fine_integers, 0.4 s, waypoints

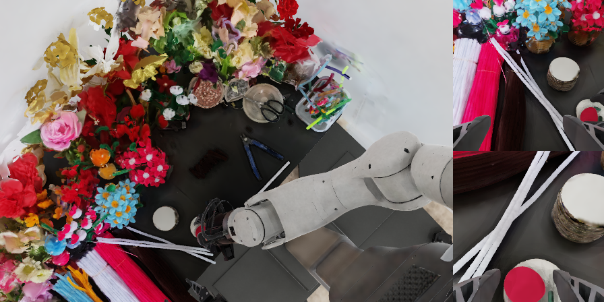R 273 163 33, 30 51 -81, 87 -49 1, 46. L 223 283 164, 69 -7 -72, -9 -100 0, 61. Camera 305 36 1269, 5 -5 -100, -75 -67 0
27334,16303,3290,-23563,-13800,-7798,4593,22332,28322,16386,28744,-1359,11694,6092

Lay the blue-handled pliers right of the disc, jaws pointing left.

27400,12751,5841,-25175,-11539,-7551,5654,22332,28254,16314,28745,-1353,11671,6200
